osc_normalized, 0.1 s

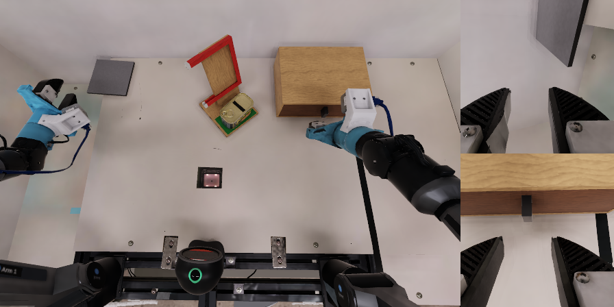R 370 -284 63, 57 -1 -82, -1 -100 1, 48. L 478 453 65, 94 7 -33, -32 -7 -94, 37. Camera 142 -26 585, 28 1 -96, 0 -100 -1

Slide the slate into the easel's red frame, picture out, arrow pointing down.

[0.000, 0.000, 0.000, 0.000, 0.000, 0.000, -0.02, 0.010, -0.044, -0.082, -0.005, 0.015, -0.042, 0.23]
